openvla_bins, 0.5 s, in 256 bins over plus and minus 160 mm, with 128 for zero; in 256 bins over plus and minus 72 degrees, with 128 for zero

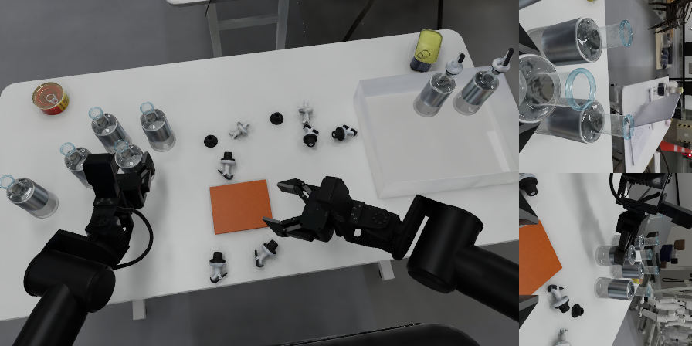R 30 60 790, -84 -17 52, 38 -86 34, 68. L -271 -30 872, -3 -68 73, 100 -4 1, 57. Camera 879, 0 -37 -93

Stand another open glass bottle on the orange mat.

128 128 128 128 128 128 163 200 147 104 128 136 147 41
